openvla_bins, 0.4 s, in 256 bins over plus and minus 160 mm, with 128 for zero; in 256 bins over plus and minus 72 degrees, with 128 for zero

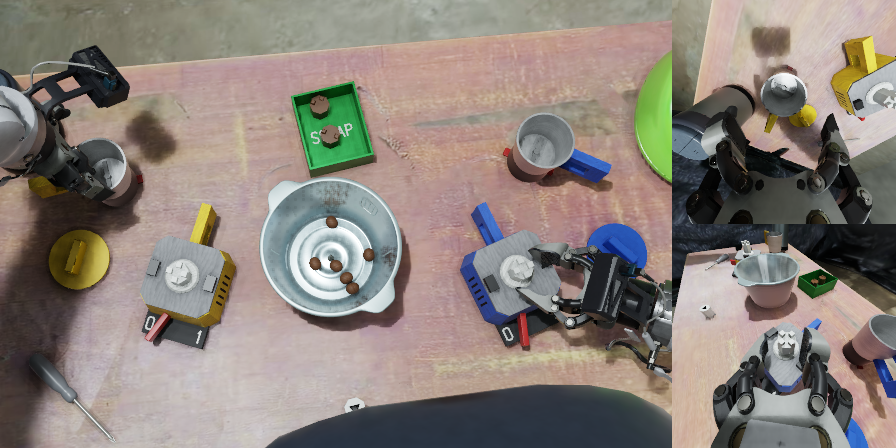R 237 58 984, -91 -28 32, 35 -92 18, 46. L -315 -78 982, 13 10 99, 65 74 -16, 103. Camera 1082, 0 -22 -98

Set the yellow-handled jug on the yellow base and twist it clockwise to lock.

149 107 115 121 139 135 113 131 130 144 128 128 128 219
